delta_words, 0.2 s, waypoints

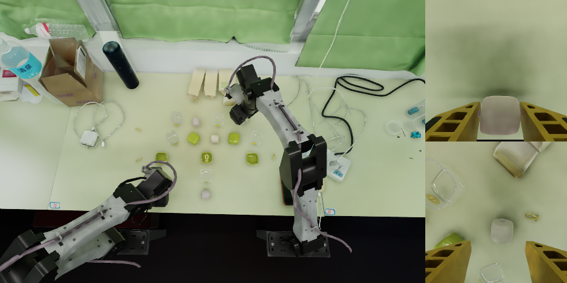R 106 826 395, -12 98 17, 76 -2 65, 53. L -212 876 93, 2 98 18, 100 -2 -1, 37. Camera 903, -1 95 32, 100 1 0

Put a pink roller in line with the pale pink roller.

R right 5 down 10 tipnear 1 ccw 1 close 1 L left 1 down 6 near 1 tipaway 1 tipleft 1 close 13
